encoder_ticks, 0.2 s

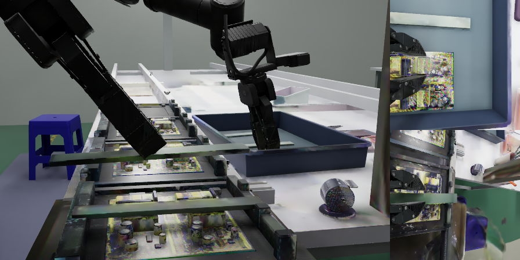R joints -6 -119 71 -154 -84 -20 -37, 260 -331 162, 60 4 -80, 6 -100 0, 24. L joints -71 24 -90 -63 132 35 56, 550 121 25, 24 2 -97, 8 -100 0, 41. Camera 237 -718 254, 17 96 -21, 98 -18 0
1980,690,2861,292,1095,1821,1632,24,1244,2320,1023,1329,3552,2447,2687,41

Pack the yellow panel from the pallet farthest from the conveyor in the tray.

1980,690,2861,292,1095,1821,1632,0,1244,2316,1022,1334,3552,2452,2686,51
